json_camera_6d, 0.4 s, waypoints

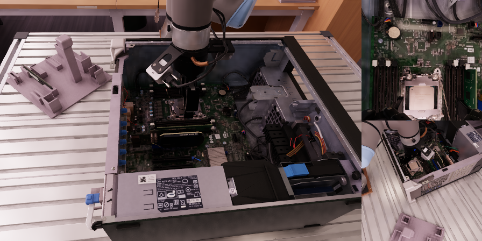R 13 -42 614, -5 68 73, 12 73 -67, 83. Camera 483, 7 -61 -79
{"arm": {"position": [0.013, -0.042, 0.614], "rotation": [0.992, -0.049, 0.118, 0.116, 0.730, -0.673], "gripper": 0.083}}

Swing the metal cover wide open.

{"arm": {"position": [0.012, -0.038, 0.619], "rotation": [0.993, -0.042, 0.111, 0.106, 0.737, -0.667], "gripper": 0.082}}
